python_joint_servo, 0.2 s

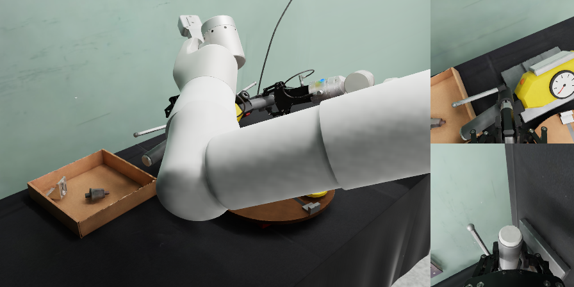R joints 25 22 -14 -73 130 14 -26, 641 -205 95, 84 40 -36, -43 10 -90, 29. L joints -65 29 64 -85 -95 55 48, 602 94 174, 62 -15 -77, -34 -94 -10, 18. Camera -103 646 613, 64 -58 -50, -67 -74 0
right.servo_j([0.430, 0.390, -0.248, -1.270, 2.274, 0.237, -0.453])
right.gripper.move(0.029)
left.servo_j([-1.132, 0.503, 1.111, -1.482, -1.654, 0.952, 0.845])
left.gripper.move(0.018)

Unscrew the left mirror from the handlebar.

right.gripper.move(0.000)
left.servo_j([-1.267, 0.538, 1.301, -1.485, -1.337, 1.056, 0.477])
left.gripper.move(0.000)
